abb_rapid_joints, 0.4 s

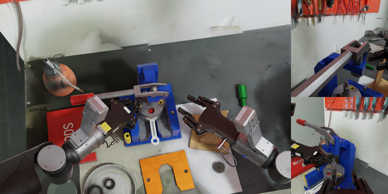R joints -20 37 2 -122 32 12 26, 421 -122 169, 71 69 -12, 70 -72 0, 32. L joints -74 51 110 -108 -71 -12 6, 465 -6 127, 55 -79 -27, -82 -57 0, 4. Camera 170 21 918, 36 -6 -93, -15 -99 0
T_ROB_R: MoveAbsJ [-20.1,37.1,1.6,-121.7,31.8,11.7,26.4], vmax, fine, tool0;
T_ROB_R: g_MoveTo 32.0;
T_ROB_L: MoveAbsJ [-74.2,51.5,110.2,-107.6,-70.9,-12.4,6.3], vmax, fine, tool0;
T_ROB_L: g_MoveTo 4.4;

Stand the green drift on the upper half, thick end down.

T_ROB_R: MoveAbsJ [-32.7,39.0,11.4,-119.2,23.1,-16.6,35.6], vmax, fine, tool0;
T_ROB_R: g_MoveTo 32.5;
T_ROB_L: MoveAbsJ [-74.2,51.4,110.2,-107.5,-70.9,-12.4,6.5], vmax, fine, tool0;
T_ROB_L: g_MoveTo 20.4;
